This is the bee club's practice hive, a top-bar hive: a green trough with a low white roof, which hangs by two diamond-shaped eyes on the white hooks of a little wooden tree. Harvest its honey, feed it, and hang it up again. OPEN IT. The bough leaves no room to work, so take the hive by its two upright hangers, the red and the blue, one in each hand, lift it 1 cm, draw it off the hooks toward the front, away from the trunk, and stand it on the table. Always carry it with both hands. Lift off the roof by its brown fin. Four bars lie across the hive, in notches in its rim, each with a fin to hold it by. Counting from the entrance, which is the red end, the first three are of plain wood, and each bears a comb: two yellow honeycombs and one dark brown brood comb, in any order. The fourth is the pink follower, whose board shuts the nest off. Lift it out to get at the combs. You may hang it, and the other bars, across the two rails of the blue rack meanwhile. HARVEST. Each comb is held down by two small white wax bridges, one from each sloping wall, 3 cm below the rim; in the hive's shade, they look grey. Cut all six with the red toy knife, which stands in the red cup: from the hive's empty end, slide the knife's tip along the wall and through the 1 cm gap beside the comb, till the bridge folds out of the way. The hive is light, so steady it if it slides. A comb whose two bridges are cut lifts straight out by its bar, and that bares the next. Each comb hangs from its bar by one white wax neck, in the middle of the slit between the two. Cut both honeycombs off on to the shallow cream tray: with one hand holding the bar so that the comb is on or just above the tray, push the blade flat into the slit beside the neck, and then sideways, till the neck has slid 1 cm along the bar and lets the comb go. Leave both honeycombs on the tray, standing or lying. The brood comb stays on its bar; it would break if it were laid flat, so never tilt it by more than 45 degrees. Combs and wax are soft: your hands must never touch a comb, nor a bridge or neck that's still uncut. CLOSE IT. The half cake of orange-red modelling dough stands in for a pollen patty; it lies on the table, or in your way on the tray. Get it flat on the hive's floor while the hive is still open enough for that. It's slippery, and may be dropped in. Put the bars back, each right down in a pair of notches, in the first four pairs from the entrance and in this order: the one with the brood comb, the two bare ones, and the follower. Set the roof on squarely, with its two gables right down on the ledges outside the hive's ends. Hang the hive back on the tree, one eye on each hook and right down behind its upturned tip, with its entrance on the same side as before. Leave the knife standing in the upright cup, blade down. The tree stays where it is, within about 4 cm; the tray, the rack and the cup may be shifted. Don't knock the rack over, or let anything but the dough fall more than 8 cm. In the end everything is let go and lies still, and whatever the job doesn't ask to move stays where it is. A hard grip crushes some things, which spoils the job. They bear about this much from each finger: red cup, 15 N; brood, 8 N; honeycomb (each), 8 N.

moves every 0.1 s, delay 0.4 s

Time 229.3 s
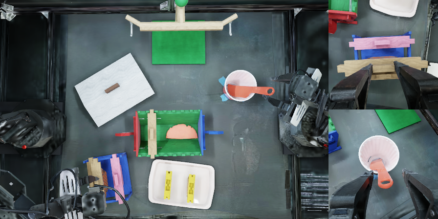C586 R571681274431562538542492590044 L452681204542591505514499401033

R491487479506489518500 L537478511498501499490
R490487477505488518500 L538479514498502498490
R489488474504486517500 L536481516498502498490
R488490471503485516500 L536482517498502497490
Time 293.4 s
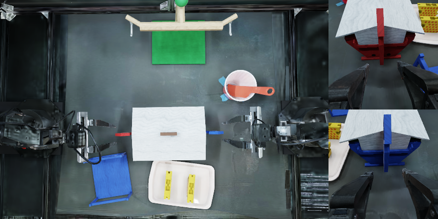C586 R541704241411545497497500600044 L461704240590544501501499400044

R496496500 L505494501
R497495500 L505494501
R497496500 L505493501
R498496500500500501460 L504495501500499499460
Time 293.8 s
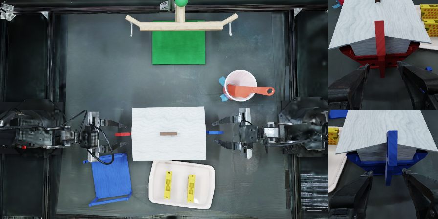C586 R536705241411545497497500600044 L466705240590544500499500400044

R498497500500500500460 L502497501500500499460
R499499500500500500471 L501499501500500500470
R500500500500500500491 L500499500500500500490
R500500500500500500493 L500500500500500500493
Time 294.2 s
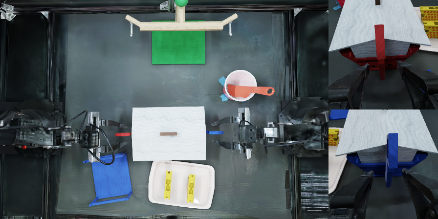C586 R535705241411545497497500600030 L467704240590543500500500400030

R500500500500499500493 L500499499500500500493
R500500500500500500493 L500499500500500500493
R500489500 L500488499
R500477499 L500477500
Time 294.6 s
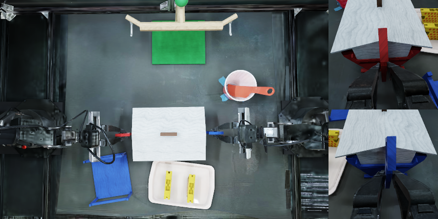C586 R535704241411545497497500600008 L467704240590543500500500400008

R500469499 L500470499
R500468499 L501468499
R500479498 L500479498
R500490497 L500490498
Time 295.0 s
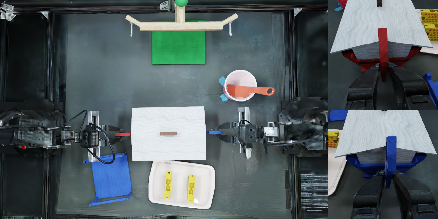C586 R535702242411545498497499600008 L467702241590543501501500400008

R501497498 L501497498
R501499498
R501499498 L501499498
R501500498 L501499498
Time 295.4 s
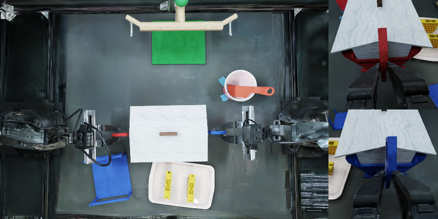C586 R535693242410545498498499600008 L467693241590543501501499400008

R500499498
R500499498
R500500498
R500498506 L500498507
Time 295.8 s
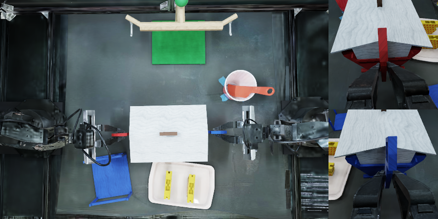C586 R535693242411545498498500600008 L467692241590543501501499400008

R501496515 L501496516
R501496521 L500496522
R501496521 L500496522503501500493
R501495517503498500493 L501494518503501499493
R501495515503498500493 L500495516504502500493
